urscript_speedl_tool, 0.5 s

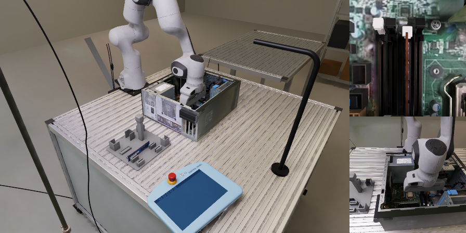R 104 693 1134, -3 100 3, -63 1 -78, 3. Camera 742, 0 56 83, 100 -1 0

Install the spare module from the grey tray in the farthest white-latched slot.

speedl(in_tool([-0.002, -0.001, -0.033, -0.01, 0.00, 0.00]), a=5)
rq_move(175)
